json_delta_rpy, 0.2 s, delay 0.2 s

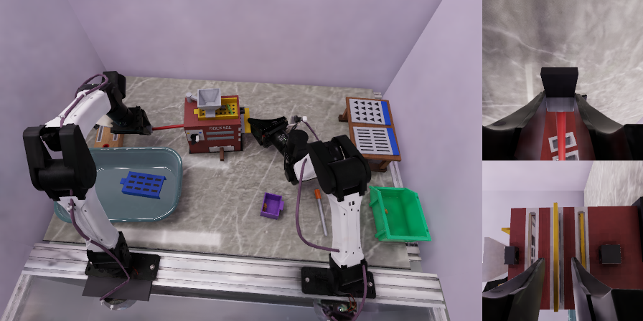R 469 -39 102, 78 62 0, -1 0 -100, 27. L 429 325 87, 26 3 -97, 96 13 26, 25. Camera -104 -37 849, 49 3 -87, 7 -100 1

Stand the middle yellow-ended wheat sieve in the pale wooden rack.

{"right": {"position": {"x": -0.4, "y": 5.0, "z": -0.2}, "grip": 0.33}, "left": {"position": {"x": -1.1, "y": -0.1, "z": 1.9}, "rotation": {"roll": 0.1, "pitch": -0.1, "yaw": -0.3}, "grip": 0.00}}
